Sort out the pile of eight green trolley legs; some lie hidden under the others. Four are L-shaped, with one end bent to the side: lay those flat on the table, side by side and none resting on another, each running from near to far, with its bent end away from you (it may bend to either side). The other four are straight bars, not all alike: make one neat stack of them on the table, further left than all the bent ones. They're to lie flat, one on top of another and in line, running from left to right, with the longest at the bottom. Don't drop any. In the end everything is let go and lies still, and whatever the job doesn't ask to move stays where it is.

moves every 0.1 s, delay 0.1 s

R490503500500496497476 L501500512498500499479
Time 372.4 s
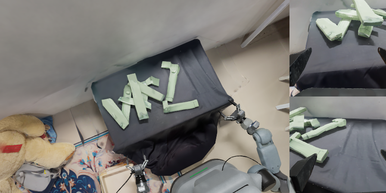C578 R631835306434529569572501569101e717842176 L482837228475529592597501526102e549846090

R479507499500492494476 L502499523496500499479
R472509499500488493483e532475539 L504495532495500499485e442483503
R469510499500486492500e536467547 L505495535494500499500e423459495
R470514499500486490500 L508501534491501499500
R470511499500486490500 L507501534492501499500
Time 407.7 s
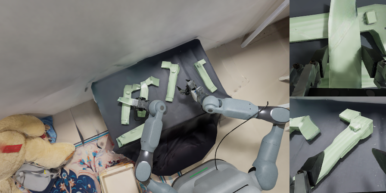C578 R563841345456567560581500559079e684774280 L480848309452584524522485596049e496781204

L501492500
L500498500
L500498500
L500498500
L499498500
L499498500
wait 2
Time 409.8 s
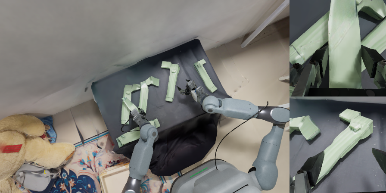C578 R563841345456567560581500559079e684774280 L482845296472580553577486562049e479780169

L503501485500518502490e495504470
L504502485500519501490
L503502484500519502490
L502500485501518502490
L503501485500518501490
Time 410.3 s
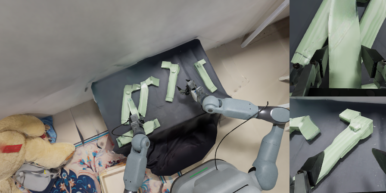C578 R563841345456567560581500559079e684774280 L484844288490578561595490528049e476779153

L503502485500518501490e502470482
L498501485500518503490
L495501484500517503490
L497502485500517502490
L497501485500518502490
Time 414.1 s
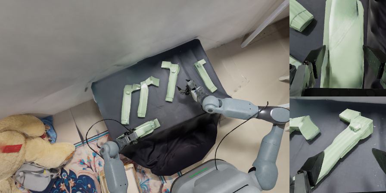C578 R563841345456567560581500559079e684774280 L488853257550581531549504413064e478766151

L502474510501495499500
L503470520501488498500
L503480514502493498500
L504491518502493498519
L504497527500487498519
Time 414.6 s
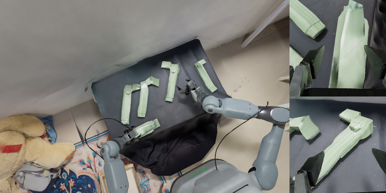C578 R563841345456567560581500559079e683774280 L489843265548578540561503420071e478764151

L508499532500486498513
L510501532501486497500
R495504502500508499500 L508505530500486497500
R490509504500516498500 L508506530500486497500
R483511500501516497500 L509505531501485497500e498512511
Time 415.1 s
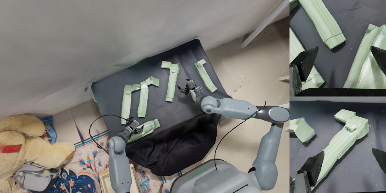C578 R562843346465567565587498549079e677775282 L491844282538576553581501441083e478766156

R486510503501517497500 L509507530500485497500e499513511
R488510504500517497500 L511507531500486496500
R488510504501517497500 L509507532501486497500
R489510505501518498500 L508508531501486497500
R488510504500518498500 L509508529500486497500
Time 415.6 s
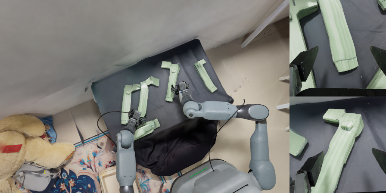C578 R556848347491567573598493519079e653778285 L493848299525574563594496467083e478770163

R493505504500510498500 L507504517500492498500
R494505503501509499500 L507503515500494498500e504494514
R496506504501511498500e466496493 L503504518500492498500e505493517
R490508500500510498500e463494492 L503504518500493500500
R497500505501507499500 L500501512501495500500
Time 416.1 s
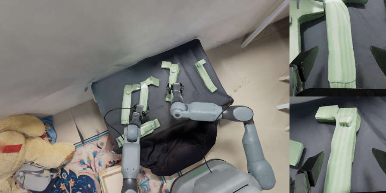C578 R553851348506568573599490501079e636780283 L495850308518573566598493481083e480770170

R498501504501506499500 L502502509501496499500
R497503503501506499500 L501501510500496499500e504493510
R494505500500505499500e479496493 L503501510500497499500e505490512
R498504501500505499500e481493493 L499499509501497500500
R497499504501504499500 L498500507500497500500
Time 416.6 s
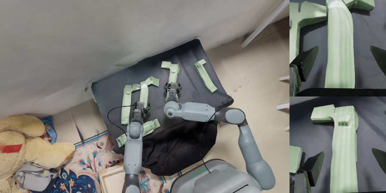C578 R551853349515567573599488490079e625779279 L496851313514572568599492489083e482769176

R497501503501504499500 L500501507500497500500
R497503501500505499500 L502501508500497499500
R498504499500504499500 L501500506e504491507
L500499503e503490505
L497498500
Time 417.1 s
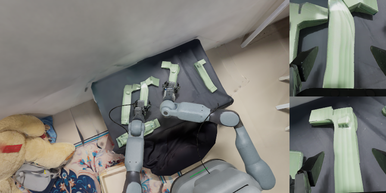C578 R550853350521566572598487484079e620779277 L497852316512573568599491492083e483768179

L499498500
L500498501
hold
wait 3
R502508508 L501508507
R505515516 L502516515
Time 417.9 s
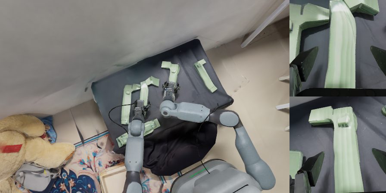C578 R550854351520566572598487484079e619781277 L496852317512572568599491492083e484768181

R509521521 L503524518
R509521523 L501525520500499500500
R508519521 L501522519
R506515517 L501519516
R504511512 L500513511
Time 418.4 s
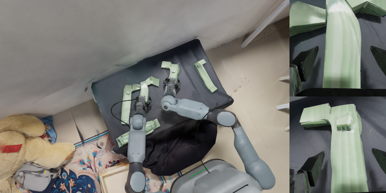C578 R553864361521566572598487484079e619786277 L498863326512572568599491492083e487773190

R503508509 L499510508
R501504505500500500460 L499505504500499499460
R500501502500500500460 L500502502500500500460
R500500500500499500460 L499501500500500500460
R499500500500499500460 L500501500500500500460
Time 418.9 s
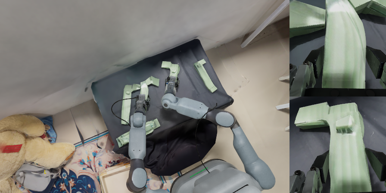C578 R554866363521566572598487484059e618788276 L498865328512572568599491493060e489775193

R500500500500500500460 L500501500500500500460
R500500501500500500460 L500501500500500500460
R500495500 L502495500
R500489500 L505490499
R504481501 L510481499
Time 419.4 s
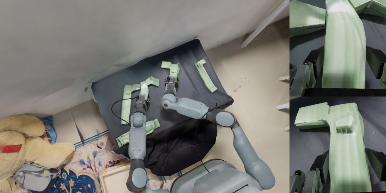C578 R554864363521566572598487484059e619787277 L499864328511572568599491493060e489774193

R507476501 L513475499
R509478500 L514474500
R509481499 L513476499
R506489500 L508486499
R501494500 L504494500e501493500
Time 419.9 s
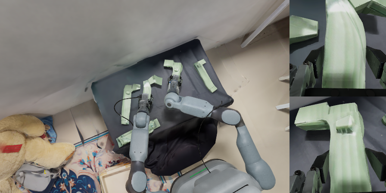C578 R558856363521566572598487484059e624782279 L504855328512572568599491493060e488769191

R499498499 Le501495501
R499498500
R500498501 L502498500
R500498501 L502498500
R500498500 L501498500
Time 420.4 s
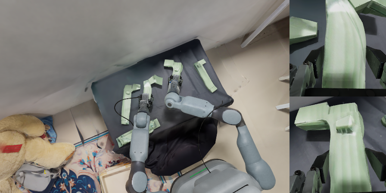C578 R558856363521566572598487484059e625781279 L504854328512572568599491493060e488768191

hold
hold
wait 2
R511500500500494500490 L512501500500495500490
R522500499500488500490 L524501499500491500490
R532501499499484500490 L540502498500490499490
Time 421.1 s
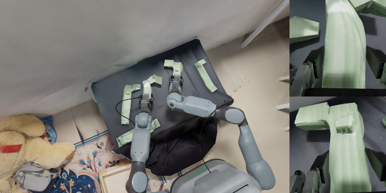C578 R561855363517566573599487489059e631779281 L505854328507572569600491499060e489768192

R528504493499481500490 L542503497500488499490
R530504493499480499490 L544504496499488499490
R529506492499479499490 L543505496499487500490
R531506493499480499490 L542505498500487500490
R531509492499481499490 L542506497500487499490e516517525
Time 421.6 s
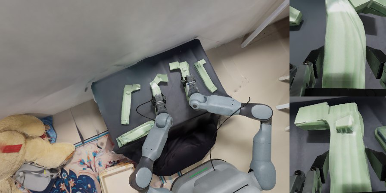C578 R579856363489566574596487526059e666773284 L525854327487572568596491527060e494770200

R527511493499484500490e551504490 L539507497500487499490e518520526
R523513495499488499490e540507490 L539508497499488499490
R512511495499493500490 L526506498499493500490
R506511496499496500490 L519506500500494500490
R504512497499497499490 L513509499500492500490
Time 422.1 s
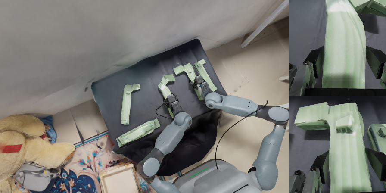C578 R587859362475566571589488543059e685774280 L539857326475572565589491544060e502775211

R506512498 L520511499500494499490e513518514
R505510499500498500490 L513508500500495499490e509518510
R504509499 L507510500
R503509499 L502509501
R500508498 L499509500
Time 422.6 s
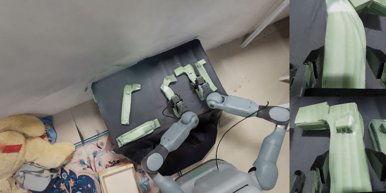C578 R589863362473566570588488546059e687775279 L545861325471572563585490551060e507781216

R500507499 L500509500
R500507499 L501510500e500514501
R500506499 L500510500e500516500
R500506499 L500509499
R500505499 L498504500
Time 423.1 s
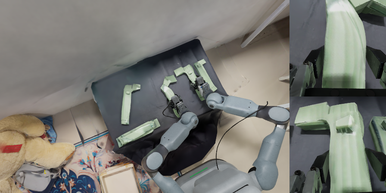C578 R589864362473566570588488546059e686776279 L546865325471572563586490551060e507785216

R499504499 L498501500
R499503499 L498501500
R500503499 L498501500
R500502499
hold
hold
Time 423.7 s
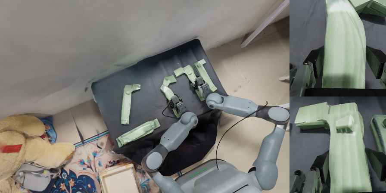C578 R589865361473566570588488546059e686776280 L546865325471572563585490551060e507785216

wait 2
R500500500500500500517 L500499500500500500517
R500499500500500500517 L500499500500500500517
R500491500500500500515 L500490500500500500515
R500483500500500500505 L500482500500500500505
R502469498 L489472498501504500500
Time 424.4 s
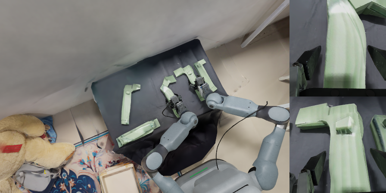C578 R589863361473567570588487546075e688774279 L545862325470572562585490552076e505784213

R504460495 L478469494500507499500e472492474
R507460489 L471479493500506499516e471499471
R510466483e525498488 L478491494501506498516
R510475482e522502489 L484500492500505498511
R510477480 L481500493500504499500
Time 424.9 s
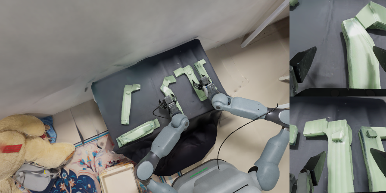C578 R594847356474566570588487546075e697771274 L532854322478572565590488543091e495782203

R513476477 L479499493501506499500
R512477480 L479499494501505499500
R511478479 L478500493500504499500
R513476478 L478499493500506499500e486505476
R510479481 L478499494500504499500e488507479
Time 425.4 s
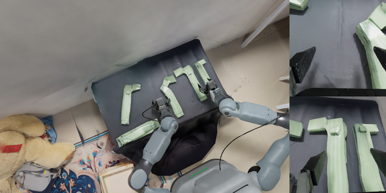C578 R602836346474567570588487546075e706770268 L520853320486572568593487533091e487781191

R508482484 L478501493500505498500
R509483484 L473501492501507498500
R506488491 L462500490500506499500
R501494497 L464500491500507499500
L464498493501507498500
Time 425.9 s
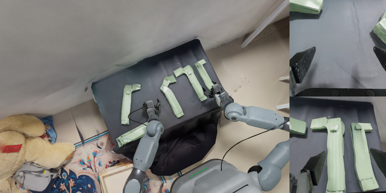C578 R605831340473566570588487546075e712769264 L508854316496572569596484523091e482782180

L462500491500506498500
L462500491500506499500
L463499492501506499500
L462500492501506498500
L461500491500506498500
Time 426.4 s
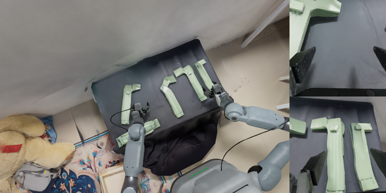C578 R605830340473566570588487546075e712769263 L491854312508571570598480509091e479781170

Re498494500 L460499491500505499500
Re498493500 L460498492500505499500e500489500
L464499493500505499500e501488503
L467499494501504500500
L475499496501503500500
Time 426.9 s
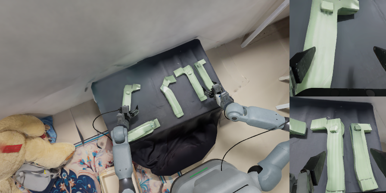C578 R605830340473566570588487546075e712768263 L473853307519570569597477496091e479778169

L485500498
L490499499500501500500
L492499499500502500500e503491508
L489499499500502500500e503490509
Re497493500 L490499498
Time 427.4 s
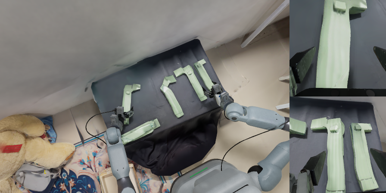C578 R605830340473566570588487546075e712768263 L467853305521570568597477493091e479777170

Re497493500 L490499499
L493499500500502500500
L494499500
L492501499
L495502499e502493505
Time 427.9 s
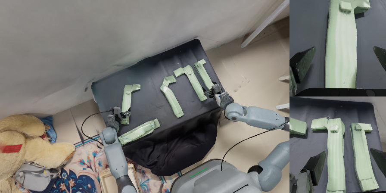C578 R605830340473566570588488546075e712766263 L462853304523570568597477491091e480776173

Le502493505
hold
L501498501
L502498501
L502498501
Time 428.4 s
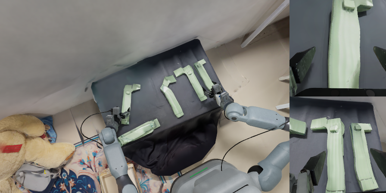C578 R605830340473566570588487546075e712766263 L462853304523570567597477491091e480774174

L502499501
L502500501
hold
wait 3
L503508507
L505515515
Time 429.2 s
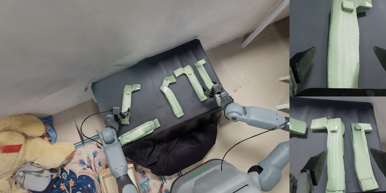C578 R605830340473566570588488546075e712766263 L462853305523570568597477491091e481775175

L506523519
L504524520
L502521517
L501518514
L499512510
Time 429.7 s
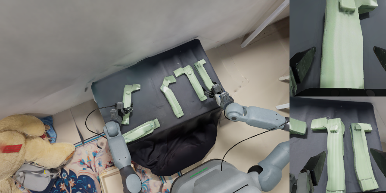C578 R605830340473566570588488546075e712766263 L467863314523570567597477490091e484780185

L500509507
L498505503500500499460
L498502501500500499460
L495501499500499500460
L498502499500500501460
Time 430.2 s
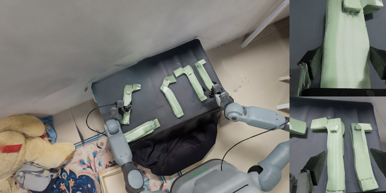C578 R605830340473566570588488546075e712766263 L467866317524570567597476490069e486783189

L498502499500500500460
L499501499500500500460
L498496499
L499491499
L502482500
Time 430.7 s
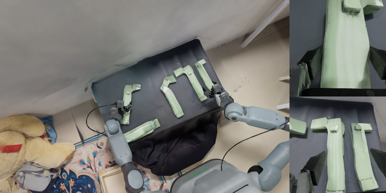C578 R605830340473566570588488546075e712766263 L467865317524570567597476490069e485782188

L505475501
L508475501
L509477501
L507486501e500488498
L504493501e501492501
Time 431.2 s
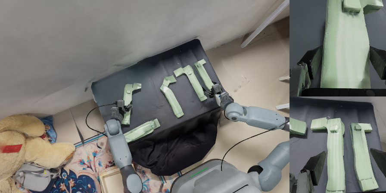C578 R605830340473566570588488546075e712766263 L469855317524570568597476491069e484777185

hold
L502499501
L501498502
L501498502
L500498501
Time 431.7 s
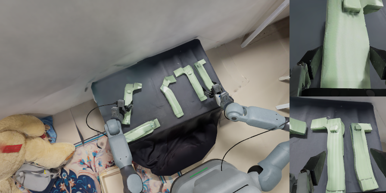C578 R605830340473566570588488546075e712766263 L470855317524570567597477490069e485775185

L499498500
hold
hold
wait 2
L509499505500497500490
L519498511500494500490
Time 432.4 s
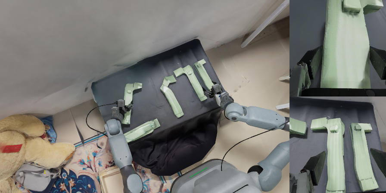C578 R605830340473566570588488546075e712766263 L469855317522570568597477492069e485775185

L534497514500494499490
L537497515500493499490
L537497514499492499490
L538497514499493499490
L540496514500493499490
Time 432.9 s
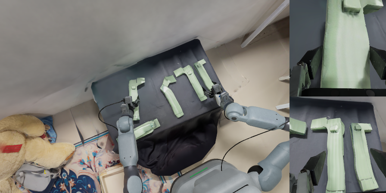C578 R605830340473566570588488546075e712766263 L483854325510570570597477509069e485774185

L539497514500492500490
L540499511500492500490
L542500510500492499490
L541502506500492499490
L541502504500493500490
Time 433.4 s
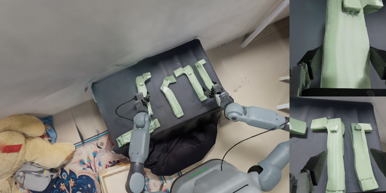C578 R605830340473566570588488546075e712766263 L499852331497570572593476527069e487774190

L541504497499493500490
L540505492499492499490
L538508487500493499490
L535510484500494500490
L525509488499497500490
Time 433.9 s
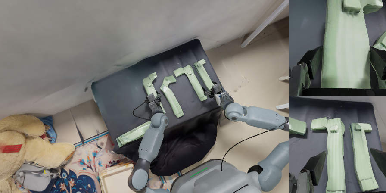C578 R605830340473566570588488546075e712766263 L514854327485570570587476542069e490776195

L519513493499499499490e501514504
L511516495500497500490e501517503
L512519493499497499490
L512514495
L507511498
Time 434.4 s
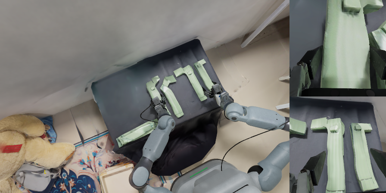C578 R605830340473566570588488546075e712766263 L520860324483570569585476546069e490780197

L504511499
L503510499
L502509500
L502509500
L502510499
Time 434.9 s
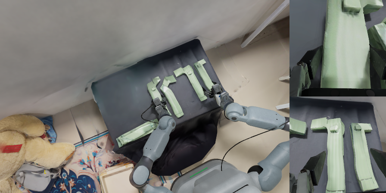C578 R605830340473566570588488546075e712766263 L521864324483570569585476546069e491782197

L501507499
L501504500
hold
hold
L502501500
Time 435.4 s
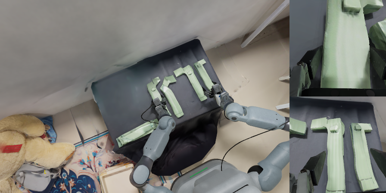C578 R605830340473566570588488546075e712766263 L521866324483570569585476546069e491783198

L502501500
hold
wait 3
L500500499500500500517
L500500499500500500517
L500491500500500500515
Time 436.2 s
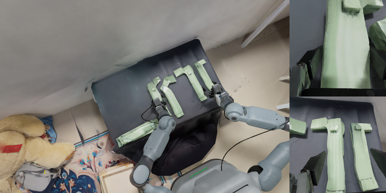C578 R605830340473566570588488546075e712766263 L521866324483570569586476546081e491782197

L500482500500500500505
L500464496
L500454491
L501451482e488488478
L502455474e485492473
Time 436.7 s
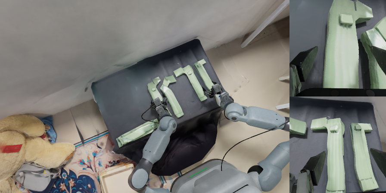C578 R605830340473566570588488546075e712766263 L520852321482571568585477546085e489777193

L504460468
L506460466
L504467473
L504475480
L502487489e496502491
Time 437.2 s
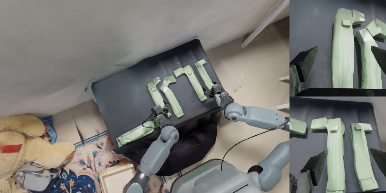C578 R605830340473566570588488546075e712766263 L521834306483571569585476546085e483772181

L502494496e498505497
L502501499
hold
hold
hold
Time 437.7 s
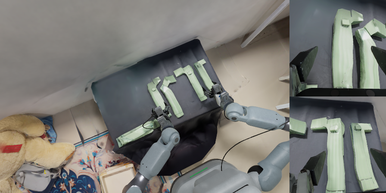C578 R605830340473566570588488546075e712766263 L521832304483570569586476546085e482773179

hold
hold
hold
hold
hold
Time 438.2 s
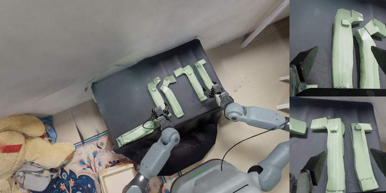C578 R605830340473566570588488546075e712766263 L521832304483570569586476546085e482773179

hold
hold
hold
hold
hold
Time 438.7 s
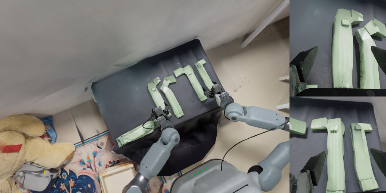C578 R605830340473566570588488546075e712766263 L521832304483570569586476546085e482773179

done
